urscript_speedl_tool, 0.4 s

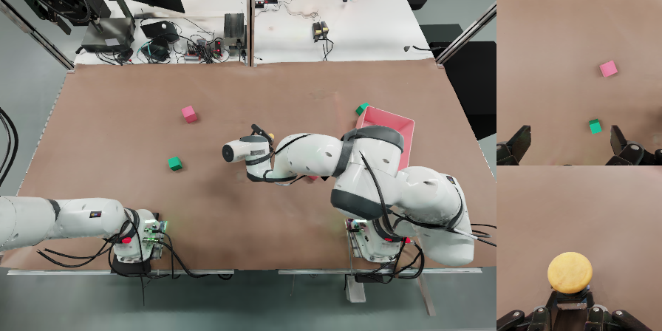R 95 915 466, 52 70 49, 70 -2 -71, 32. L -473 380 554, -2 100 5, 100 1 7, 85. Camera 935, -1 94 35, 100 1 0

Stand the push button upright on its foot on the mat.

speedl(in_tool([0.000, -0.001, 0.001, 0.00, 0.01, -0.01]), a=5) # right
rq_move(59) # right
speedl(in_tool([0.000, 0.000, 0.000, 0.00, 0.00, 0.00]), a=5) # left
rq_move(1) # left
